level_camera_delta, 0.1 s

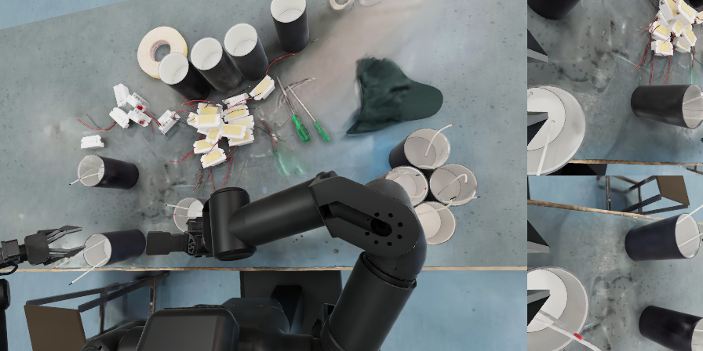R -357 711 -78, -64 77 2, 3 0 100, 36. L -719 711 -102, 61 76 22, 33 1 -95, 47. Camera 909, -21 97 10, 98 21 0

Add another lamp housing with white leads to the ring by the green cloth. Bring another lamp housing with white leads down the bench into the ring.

R494509500500500500500 L506510501500500500499
